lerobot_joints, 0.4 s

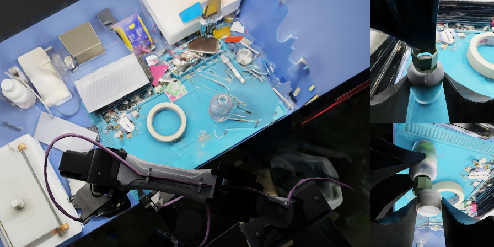R joints 48 123 112 -80 2 -57, 290 29 122, 2 -2 -100, 97 25 1, 31. L joints -67 118 25 84 -75 -8, 272 20 59, 99 14 -4, 14 -99 -2, 42. Camera 111 -7 1306, 17 -10 -98, -51 -86 0
{"right_j1.pos": 48.1, "right_j2.pos": 122.7, "right_j3.pos": 112.1, "right_j4.pos": -79.7, "right_j5.pos": 1.6, "right_j6.pos": -56.6, "right_grip.pos": 36, "left_j1.pos": -66.7, "left_j2.pos": 118.4, "left_j3.pos": 25.5, "left_j4.pos": 83.8, "left_j5.pos": -74.6, "left_j6.pos": -7.9, "left_grip.pos": 49}

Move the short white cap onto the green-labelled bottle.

{"right_j1.pos": 48.1, "right_j2.pos": 121.9, "right_j3.pos": 105.3, "right_j4.pos": -74.4, "right_j5.pos": 0.4, "right_j6.pos": -54.7, "right_grip.pos": 0, "left_j1.pos": -66.7, "left_j2.pos": 118.4, "left_j3.pos": 25.5, "left_j4.pos": 83.8, "left_j5.pos": -74.5, "left_j6.pos": -7.9, "left_grip.pos": 0}
